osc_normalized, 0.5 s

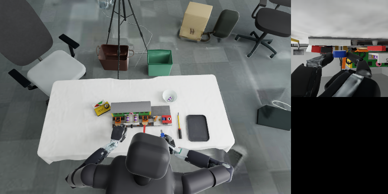R 281 -131 52, 89 27 -37, -30 96 0, 25, tips 17 17 127, 21 73 147, 6 39 86, -11 34 83, -29 33 81. L 317 135 78, 66 -13 -74, 75 13 64, 0, tips -35 23 127, -30 58 142, -11 34 85, 6 36 82, 22 39 80. Camera -10 -12 1197, 46 2 -89, 7 -100 2

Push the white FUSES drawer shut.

[0.078, 0.244, 0.163, 0.285, 0.054, -0.033, 1.00, 0.000, 0.000, 0.000, 0.000, 0.000, 0.000, 0.000, 0.000, 0.000, 0.000, 0.000, 0.000, 0.000, 0.000, 0.000, 0.092, 0.017, -0.003, -0.003, 0.004, 0.000, 1.00, 0.000, 0.000, 0.000, 0.000, 0.000, 0.000, 0.000, 0.000, 0.000, 0.000, 0.000, 0.000, 0.000, 0.000, 0.000]
